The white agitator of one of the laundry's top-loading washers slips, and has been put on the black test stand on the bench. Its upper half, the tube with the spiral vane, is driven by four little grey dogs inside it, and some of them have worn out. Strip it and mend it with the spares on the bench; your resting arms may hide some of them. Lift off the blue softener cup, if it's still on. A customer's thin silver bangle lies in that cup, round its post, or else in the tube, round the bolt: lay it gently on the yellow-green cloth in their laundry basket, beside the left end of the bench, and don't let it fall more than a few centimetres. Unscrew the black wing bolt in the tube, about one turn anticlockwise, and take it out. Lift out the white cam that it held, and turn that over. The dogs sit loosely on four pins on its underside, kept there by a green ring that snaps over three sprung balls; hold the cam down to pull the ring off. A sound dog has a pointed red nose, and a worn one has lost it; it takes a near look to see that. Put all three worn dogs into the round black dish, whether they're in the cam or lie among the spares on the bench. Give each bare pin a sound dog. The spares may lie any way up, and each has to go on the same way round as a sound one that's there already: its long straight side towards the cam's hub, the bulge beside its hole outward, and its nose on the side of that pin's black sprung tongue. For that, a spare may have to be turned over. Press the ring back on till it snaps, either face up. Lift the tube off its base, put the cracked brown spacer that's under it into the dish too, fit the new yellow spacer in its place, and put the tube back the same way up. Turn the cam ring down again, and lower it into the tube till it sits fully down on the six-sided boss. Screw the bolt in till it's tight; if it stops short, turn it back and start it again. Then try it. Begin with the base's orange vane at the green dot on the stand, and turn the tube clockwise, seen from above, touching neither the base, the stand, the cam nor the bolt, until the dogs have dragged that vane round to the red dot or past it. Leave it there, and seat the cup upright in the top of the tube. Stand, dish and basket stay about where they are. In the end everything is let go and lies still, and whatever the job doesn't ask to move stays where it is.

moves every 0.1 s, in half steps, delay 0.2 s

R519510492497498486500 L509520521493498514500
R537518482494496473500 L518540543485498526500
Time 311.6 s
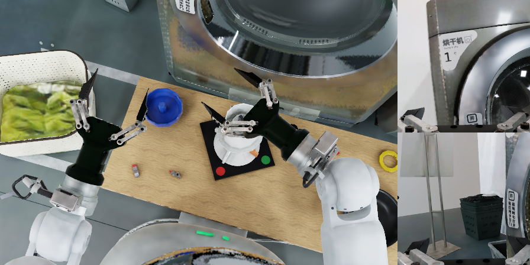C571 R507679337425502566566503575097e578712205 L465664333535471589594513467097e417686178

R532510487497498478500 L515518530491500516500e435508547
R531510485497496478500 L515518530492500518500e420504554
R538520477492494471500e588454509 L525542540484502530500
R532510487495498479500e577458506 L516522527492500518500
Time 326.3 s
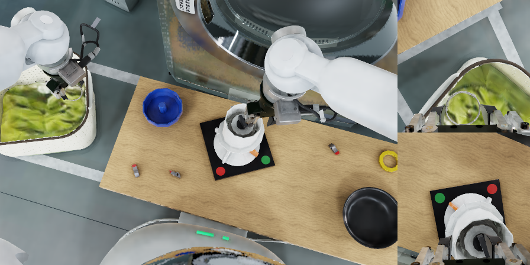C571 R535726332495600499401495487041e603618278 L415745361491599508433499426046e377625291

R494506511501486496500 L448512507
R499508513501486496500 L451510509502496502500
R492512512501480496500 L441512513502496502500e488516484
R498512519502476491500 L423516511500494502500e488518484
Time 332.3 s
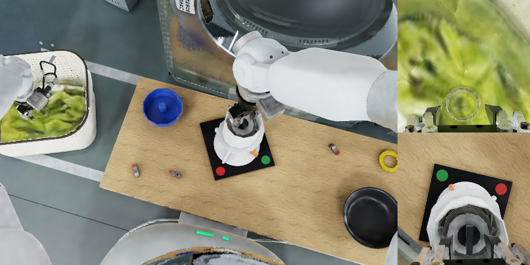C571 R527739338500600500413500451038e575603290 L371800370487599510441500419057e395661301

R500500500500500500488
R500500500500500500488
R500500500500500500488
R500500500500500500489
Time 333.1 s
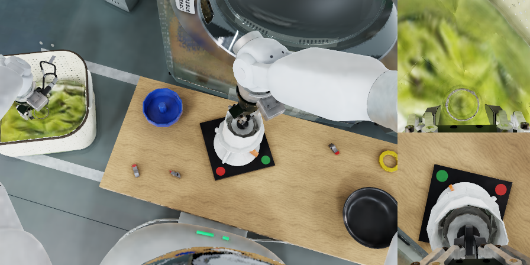C571 R527739338500600500413500451009e575603290 L371800370487599510441500419057e395661301

R500500500500500500495
R500500500500500500495
R500500500500480500504
R500500500500458500500
R500498500500452500500
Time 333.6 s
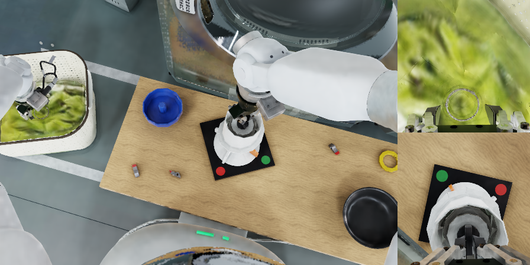C571 R527739338500600500415500448008e575603290 L371800370487599510441500419057e395661301

R500500500500452500500
R498498498500452500500
R498498500500452500500e478484501
R498498500500450500500e474482502
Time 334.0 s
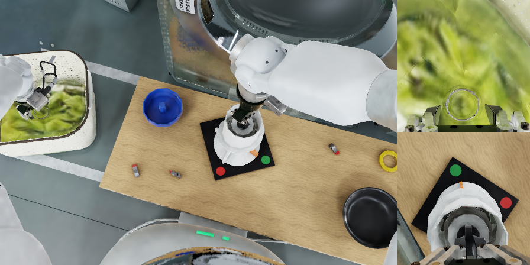C571 R527739339500600500438500422008e574602289 L371800370487599510441500419057e395661301

R500500500500450498500
R498500500500450500500
R498500500500450500500
R500500498500452500500e510508500
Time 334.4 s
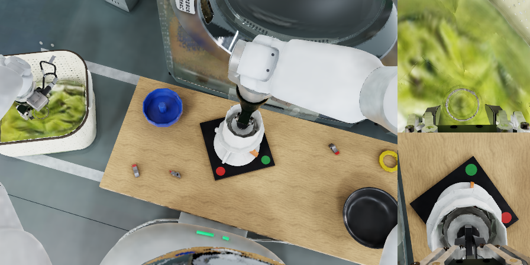C571 R527739339500600500470500405008e570599290 L371800370487599510441500419057e395661301

R498498498500452500500e516512500
R496498499500452502500
R498498498500452500500
R498498498500450498500e513510501
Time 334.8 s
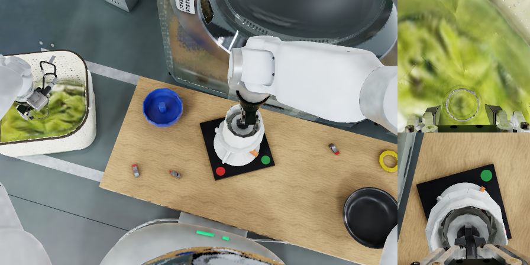C571 R527738339500600500507500400008e570599290 L371800370487599510441500419057e395661301

R500500498500450498500e523518501
R496500499498474502500
hold
hold
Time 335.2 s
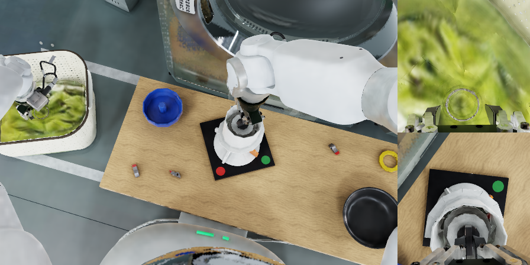C571 R527738339501600500540500408008e572601290 L371800370487599510441500419057e395661301

hold
hold
R500500498500500500540
R500500498500500500540
R500500500500500500533
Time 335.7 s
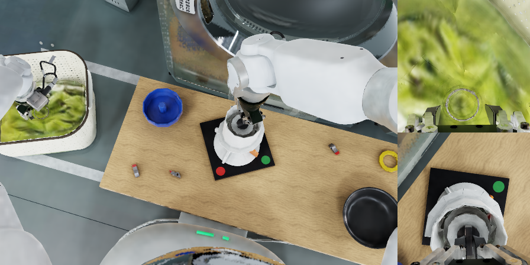C571 R527738339500600500541500409012e572601290 L371800370487599510441500419057e395661301

R500500500500500500514
hold
hold
hold
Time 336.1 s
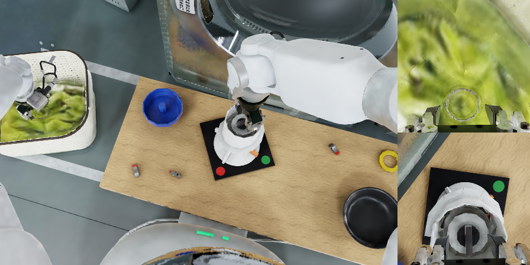C571 R527738339500600500541500409049e572601290 L371800370487599510441500419057e395661301

hold
R500500500500536500500
R500500500500572500500
R500500500500584500500e549540498
R498500500500582502500e550544495
R494498501501582504500
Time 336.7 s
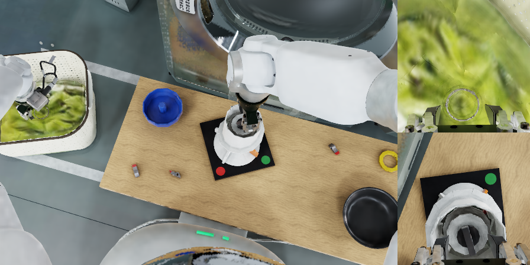C571 R527738339501600500508500400049e575603289 L371800370487599510441500419057e395661301

R498496502500584500500
R502498500500582498500e447450503
R511500506501586494500e453458502
R515502501501594494500e478482501
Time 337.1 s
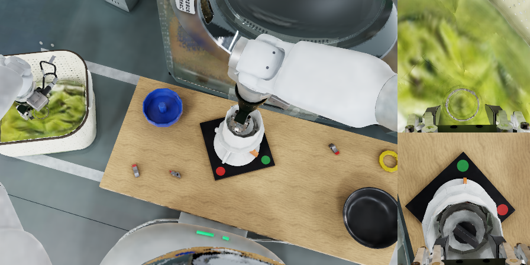C571 R525738338497600499450498413049e579606289 L371800370487599510441500419057e395661301

R514502499499596494500
R509500496499598496500
R510500498499598496500
R510500498499596496500e534530499
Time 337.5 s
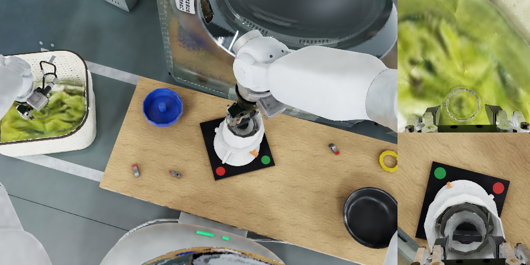C571 R526738339498600500410498456049e574602289 L371800370487599510441500419057e395661301

R510500498499588496500e557550498
R493498495499586504500
R494496501500584502500
R500500500500582500500e538546496
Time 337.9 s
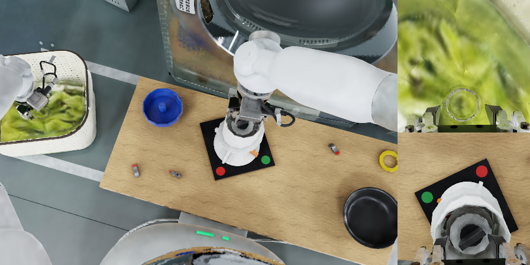C571 R528738338500600500403500524049e578606289 L371800370487599510441500419057e395661301

R502500500500582500500e546558494
R495498497499584504500
R496496501500582502500
R498498500500546500500
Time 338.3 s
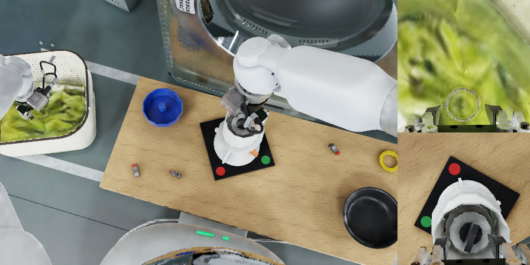C571 R528739338500600500435500576049e585614289 L371800370487599510441500419057e395661301

R498498502500512502500e510518498
Re508514498
hold
hold
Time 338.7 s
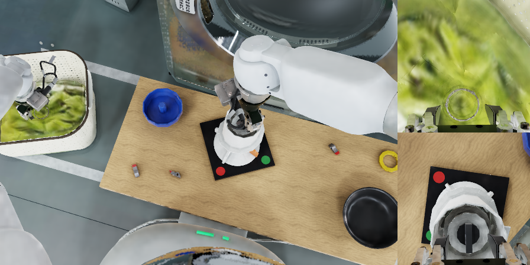C571 R527738338500600500459499591049e587617288 L371800370487599510441500419057e395661301

hold
R500500500500500498494 L500500500500500500528
R500500500500500498494 L500500500500500500528
R498500500500500500488 L500500500500500500519
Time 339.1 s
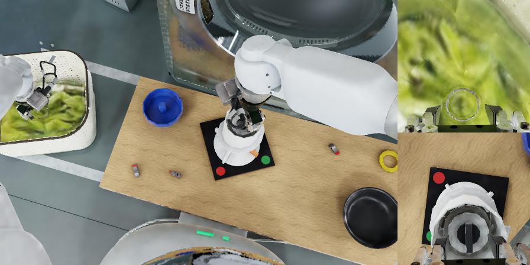C571 R527738338499600500459500591049e588618288 L371800370487599510441500419061e395661301

R500500500500500500488 L500500500500500500505
R500500500500500500488
R500500500500500500488
R500500500500500500488
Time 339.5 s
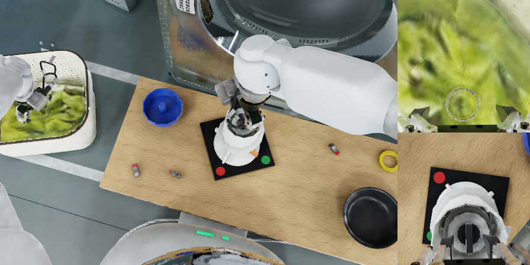C571 R527738338500600500459500591035e587618288 L371800370487599510441500419084e395661301

R500500500500500500488
R500500500500500500488
R500500500500500500488
R500500500500500500490
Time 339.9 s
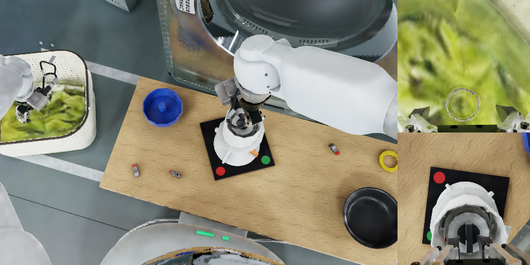C571 R527738338500600500459500591020e587618288 L371800370487599510441500419084e395661301

R500500500500500500492
R500500500500500500495
R500500500500500500495
R500500500500500500495
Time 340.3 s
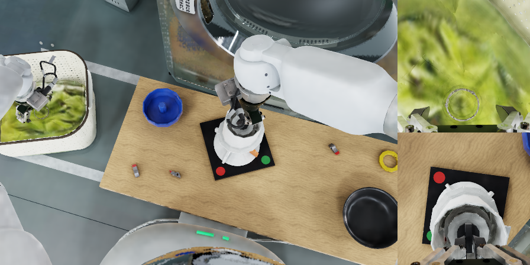C571 R527738338500600500459500591008e587617288 L371800370487599510441500419084e395660301

R500500500500500500495
R500500500500486500504 L500470500
R500500500500472500500 L500440500
R502500500500468500500 L500424502
R500500500500480500500e506512499 L507454496
R500500500500480498500e510518498 L510456498
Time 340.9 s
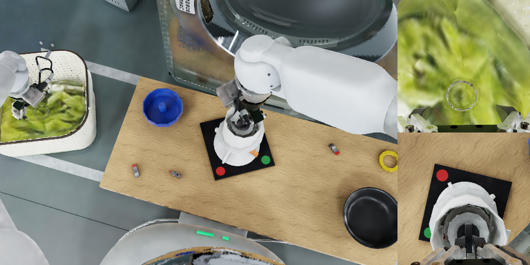C571 R527738338499600500448499585008e587617288 L370793370486599510442500419084e390654300

R500500498500472500500 L503440497
R500500500500468502500 L498424502
R502500500500480500500 L504454499
R502500500500480500500 L508454500
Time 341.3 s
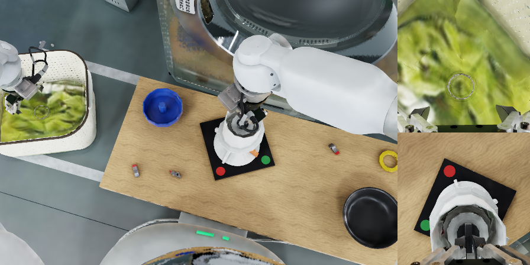C571 R527738338500600500433500574008e588619288 L371781370486599510442500419084e384645296

R500500500500470500500e510516498 L504438499
R500500500500468500500e512520497 L499424504e465474463
R500500498498482500500 L505452503e478488472
R502500498500476500500 L520456496
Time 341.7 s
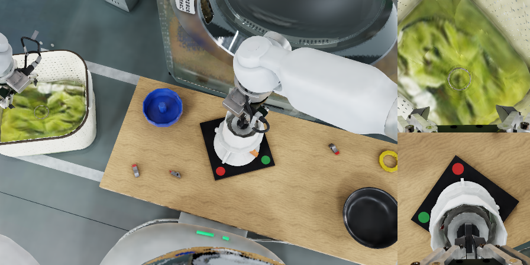C571 R527738338500600500420500559008e588619288 L371769369486599510441500419084e378639292

R500500500500462500500 L525444484
R500500498500470500500e508514498 L523446493
R500500500500472500500e509518496 L544468484499504496500
R500500500500466502500 L557480471
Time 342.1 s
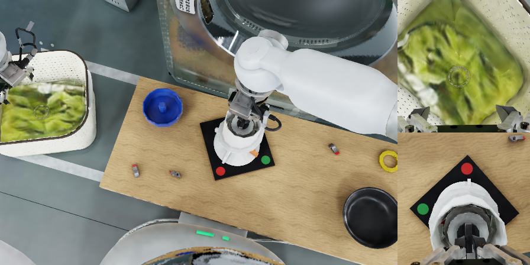C571 R527738338500600500409500542008e589620287 L373759368486599510442500419084e374635286

R500500498500468500500 L557484471499502496500
R500500498500470500500 L561490470499506494500
R502500500500468500500e508514498 L565492467499506494500
R502500500500468500500e507518496 L568494465499506494500
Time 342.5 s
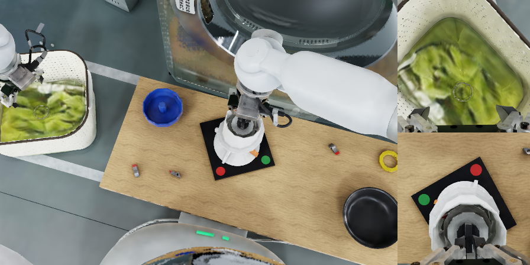C571 R527738339500600500402500520008e590622287 L383755363489599509440501420084e371633282

R500500498498482500500 L544494478499504494500
R500500498498480500500 L542494478496504493500
R500500500500470500500 L553494472496506491500
R500500500500468500500 L568494465496510491500e493508485
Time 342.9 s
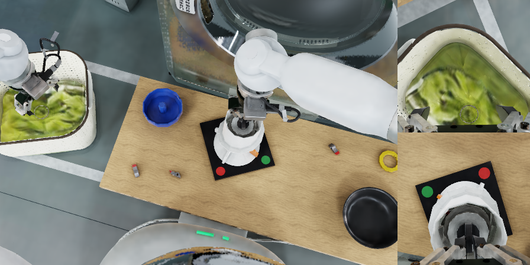C571 R527738339500600500400500500008e591624287 L394755357493599508437502422084e370633280

R500500498500482500500 L542494476499506494500e493508487
R500500498500480500500 L540496477498506492500
R500500498500470500500 L551496470497510488500
R502500498500468500500 L568496465495512485500
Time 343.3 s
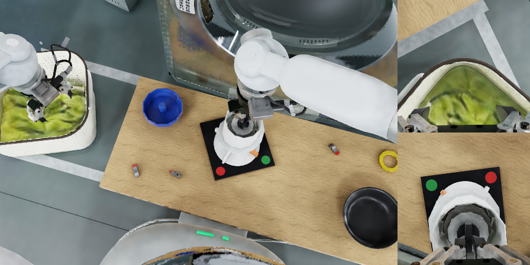C571 R527738339500600500402500482008e590622287 L404753351499600506434504425084e369633278

R502500498500480498500e454422512 L540496477496506491500
R505502497499478496500 L538496477497508488500
R502502498500470498500 L554496468497512484500
R505502497500466498500 L563496462496514482500
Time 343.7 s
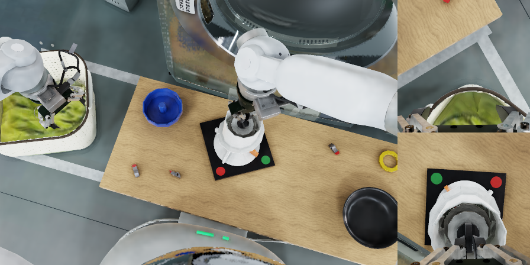C571 R527737339499600500407499464008e585612288 L415753346508600503430508429084e368633277

R503502495500464498500 L566496463496516480500
R503500495500464498500 L562496464495516479500
R503500497500468498500 L554496468498514480500
R502500498498464498500 L554496466497516478500
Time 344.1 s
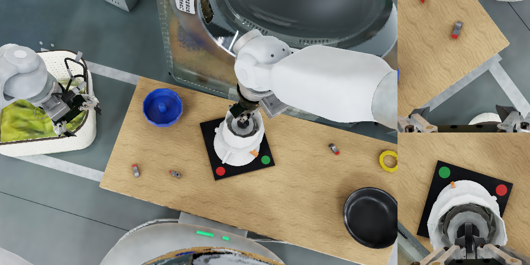C571 R527737339499600500419499442008e576603289 L428752339522598499424516437084e367633275

R502500498500458498500 L559496460497518476500
R503500497500470498500 L543500470498512482500
R503500497500468500500 L543500470498514480500e498512492
R502500498500458500500e480484500 L554498466498518474500e499514494
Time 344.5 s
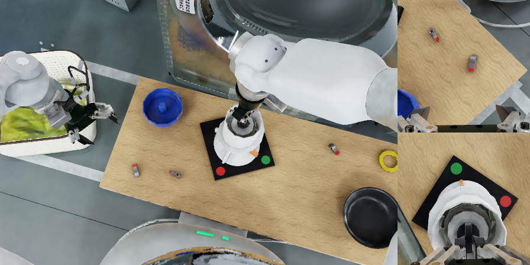C571 R527737339500600500437500422008e573600289 L440751333537593494421528445084e367633275

R503500497500472498500e480486500 L535498480500510484500
R503500497500470498500 L535498480502510481500
R502500498500456498500 L553494472502518471500
R503500497500450498500 L555498463501520469500
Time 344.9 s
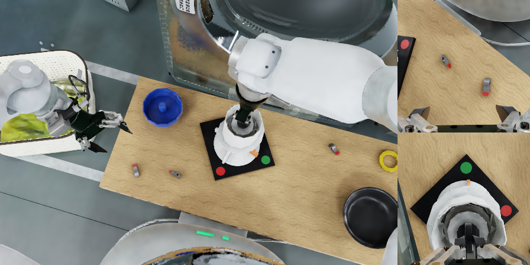C571 R527737339499600500458500409008e571598289 L449750328550586490421540453084e367635274

R503500497500450498500e506506501 L554500466503518469500
R503500497500450498500e516512500 L550502465503516469500
R502500500498452500500 L550502466503516469500
R502500500498452500500 L546498469505516466500
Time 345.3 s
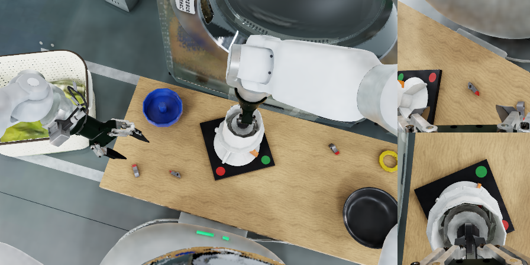C571 R526737339500600500494500400008e569597289 L462748321567572484428560465084e368637277

R504500499500452500500e514510499 L543498470507516466500e532498550
R502500498500450498500e523516501 L535506466506514470500
R502500498500452500500 L541502473507512468500
R502500500500452500500 L543502474509510467500
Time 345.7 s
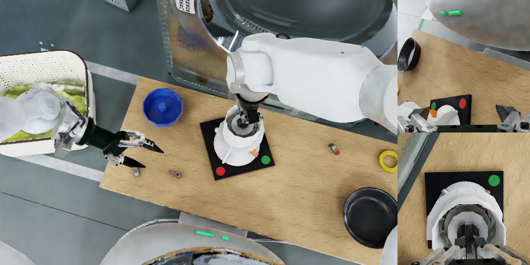C571 R526737339500600500531500405008e570598289 L473747315581554479442578476084e374636286

R502500500500452500500e518514500 L542502476511510467500
R502500500500450500500e527522500 L540500475511508465500
R500500498498452502500 L538502477511506465500
R502500500498474500500 L520506487506504482500e530524526
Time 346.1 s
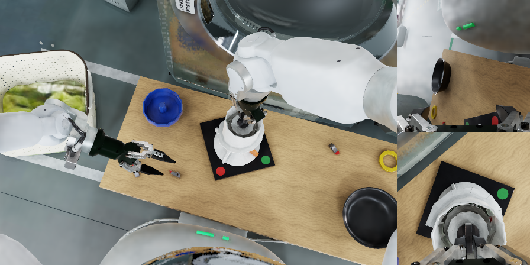C571 R526737338501600500563500423008e572600289 L482746309591533475463592486084e379644292

R502500500500476500500 L518506490505504485500e530522524
R500500500500468500500e512510499 L523498491507502478500
R500500498500470498500e512512499 L523506483506504480500
R500500498500486500500 L510504492504502491500
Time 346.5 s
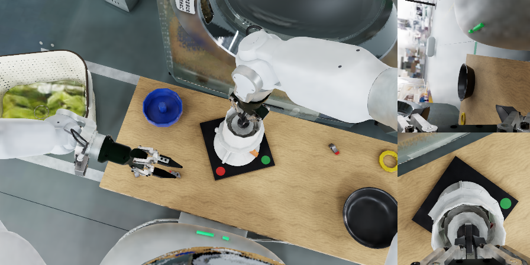C571 R526737338500600500581500441008e574601289 L488745306595517474480598493084e385650296

L509502496504500491500
L511500494506500489500
L512504491504502489500
L511500495504502489500
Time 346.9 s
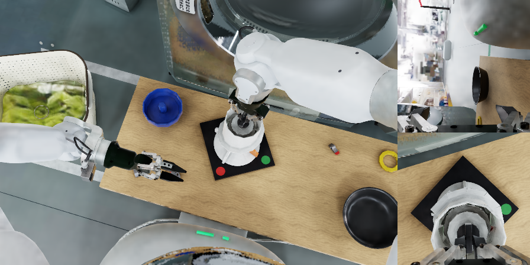C571 R526737338500600500586500449008e576603289 L492745304596509473490599496084e389656298

L511502494504500489500
L511502494504500491500
L509502494503500493500
L504500499
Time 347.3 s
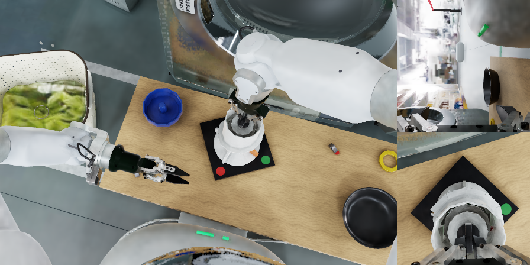C571 R526737338500600500586500449008e576603289 L494745302596502473498600499084e392660298

Le494506493
Le494504493
hold
hold
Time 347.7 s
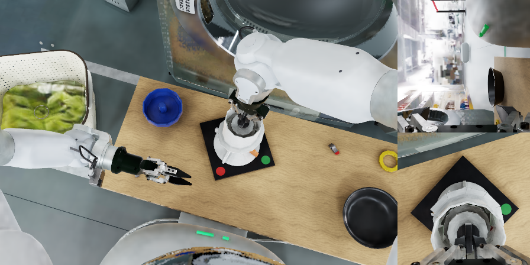C571 R526737338500600500586500449008e576602289 L495744302596499472501600499084e393662298

R500452500
R500404500
R500384502
R500392498502502502500
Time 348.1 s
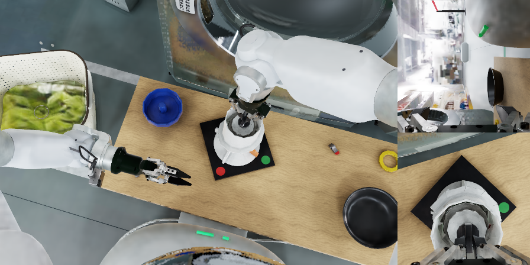C571 R527731338500600500586500449008e577599287 L495745302596499472500600499084e393663298

R506422489503512505500
R511446483506518507500
R520478469506526511500
R520494463509532514500e572494455
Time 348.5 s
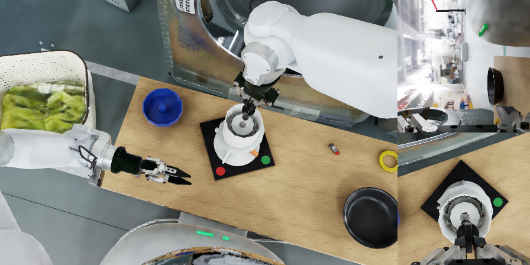C571 R528712337498600502583502444008e582588280 L495745302596499473501600500084e393663298

R527506455507534515500e576500453
R525508456507534515500
R527508457507536515500
R527508455506534517500
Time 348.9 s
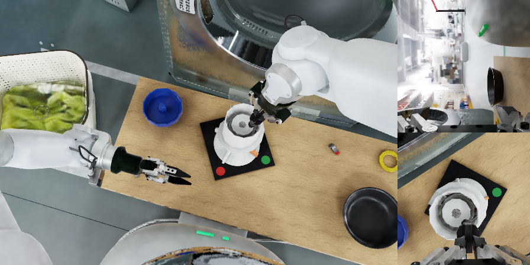C571 R532711330490599510567514427008e595586271 L495745302596499473500600500084e393663298

R527508455504534518500
R527508457504534518500
R525510458504534520500
R525514458502534520500
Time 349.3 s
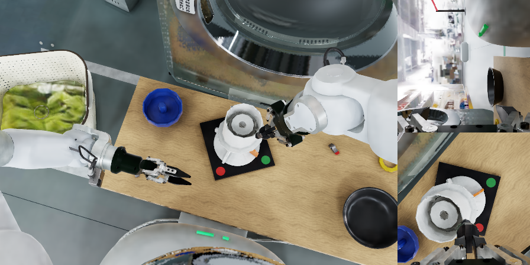C571 R537713323482597518545524414008e608589260 L495745302596499473500600500084e393663298

R527528455500534520500
R527540455501534522500
R527552455499534523500
R525558458498532521500
